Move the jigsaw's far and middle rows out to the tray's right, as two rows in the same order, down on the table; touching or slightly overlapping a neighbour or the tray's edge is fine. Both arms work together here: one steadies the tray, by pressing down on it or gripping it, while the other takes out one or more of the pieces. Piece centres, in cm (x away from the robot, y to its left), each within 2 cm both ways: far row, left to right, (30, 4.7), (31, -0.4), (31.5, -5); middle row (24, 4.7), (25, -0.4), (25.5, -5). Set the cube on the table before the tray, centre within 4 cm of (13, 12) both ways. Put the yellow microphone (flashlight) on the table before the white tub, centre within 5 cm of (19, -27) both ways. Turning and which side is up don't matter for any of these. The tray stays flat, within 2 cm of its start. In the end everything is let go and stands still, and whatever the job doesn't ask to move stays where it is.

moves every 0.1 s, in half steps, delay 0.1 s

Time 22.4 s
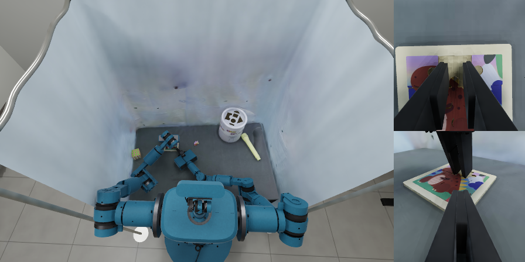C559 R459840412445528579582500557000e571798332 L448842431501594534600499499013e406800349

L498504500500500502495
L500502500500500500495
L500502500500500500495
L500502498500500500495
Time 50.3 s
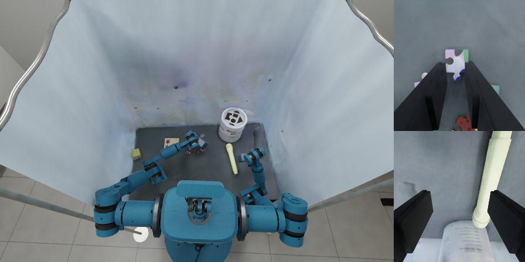C559 R578816381496597526401500486054e591807326 L505835425528591531575500434017e423788358

L343510528498448498500e446566455
L279516527498430498500e431580435
L248520510498422500500e428578425
L265518489500430502500e439562431
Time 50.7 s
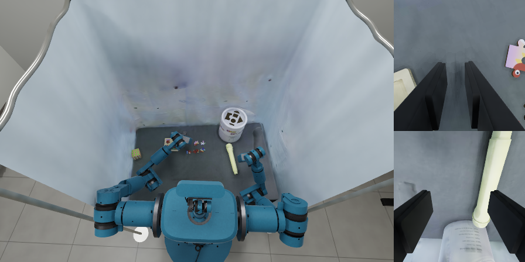C559 R578816381496597526401500486054e591807326 L460838431510591539598498478017e413799349

L345510483500456502500e460538454
L441506491498484502500e485512483
L494500498
hold
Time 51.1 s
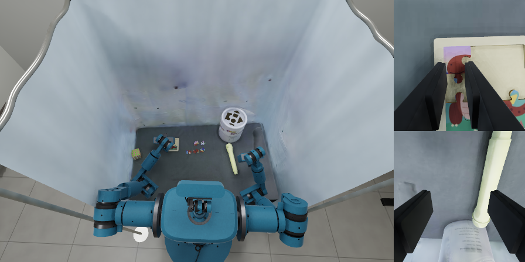C559 R578816381496597526401500486054e591807326 L440839429501592540600500498017e406806341

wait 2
L502504500502500500495
L506506500500500500495
L504506500500500500495
L502504500
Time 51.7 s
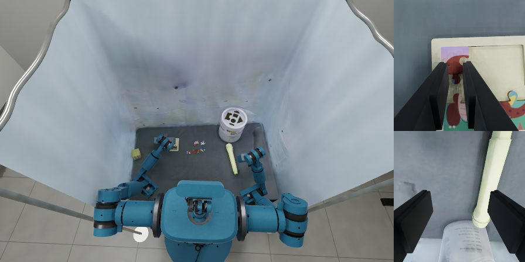C559 R578816381496597526401500486054e591807326 L441840429501591541600500498011e406806341

L500504500e484496507
L500504500e482496507
L496502500
L500500500
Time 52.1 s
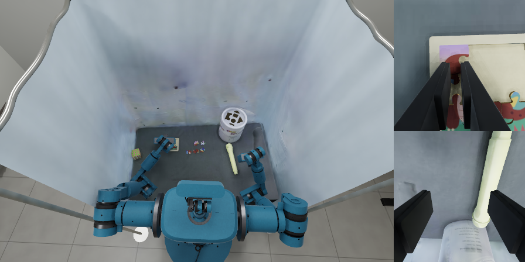C559 R578816381496597526401500486054e591807326 L441841429501591541600500498009e404806341

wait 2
L498502500
L494504498
L496508498
L500510500
L500510500
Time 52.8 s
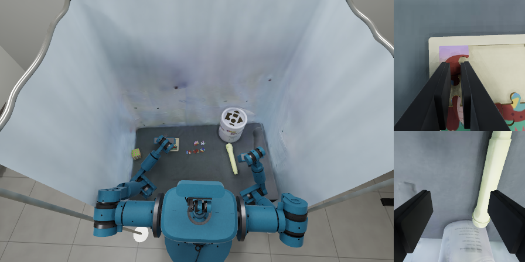C559 R578816381496597526401500486054e591807326 L441842429501591541600499498009e404806341

L500508500
L500504498500500500495
L500502498498500500495e492498504
Le492496506
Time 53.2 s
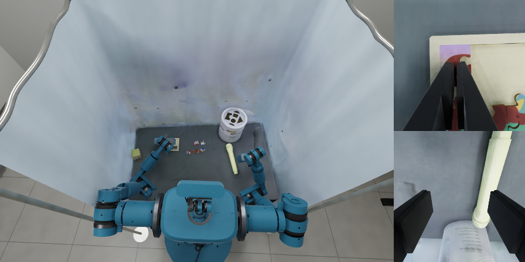C559 R578816381496597526401500486054e591807326 L441842429501591541600499498002e403806341

hold
hold
hold
L502492502
L504480506
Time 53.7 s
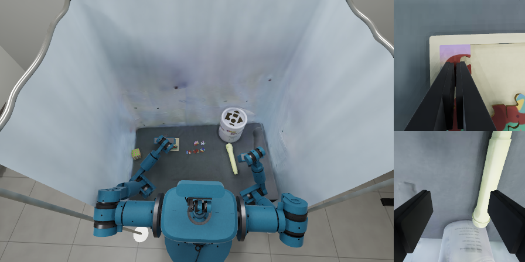C559 R578816381496597526401500486054e591807326 L441842429501591540600500498002e403805342

L504474504
L502472500
L502484500
L500496502
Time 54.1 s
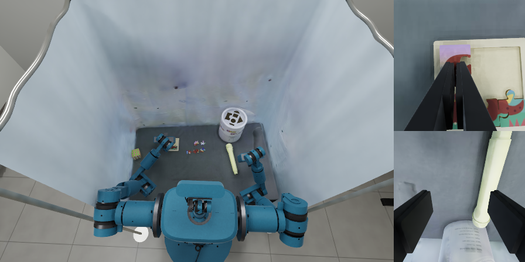C559 R578816381496597526401500486054e591807326 L441838429501592540600500498002e403804344

hold
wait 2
L514498497500502500500
L528496495500506500500
L560490489500516500500
